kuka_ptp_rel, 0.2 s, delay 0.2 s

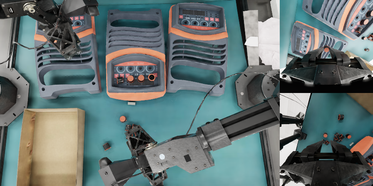R joints 22 24 -2 0 60 -5, -189 -23 77, -6 12 -99, 89 46 0, 31. L joints 24 -9 27 1 66 -4, 136 178 147, 6 -9 -99, -88 -48 -1, 20. Camera -128 -12 675, 20 -2 -98, -2 -100 1

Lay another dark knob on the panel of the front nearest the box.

R: PTP_REL {A1 0.04, A2 0.68, A3 0.09, A4 -0.01, A5 -0.83, A6 0.03}
R: GRIP(31.3)
L: PTP_REL {A1 3.52, A2 1.51, A3 -1.83, A4 -0.24, A5 0.33, A6 3.01}
L: GRIP(6.0)
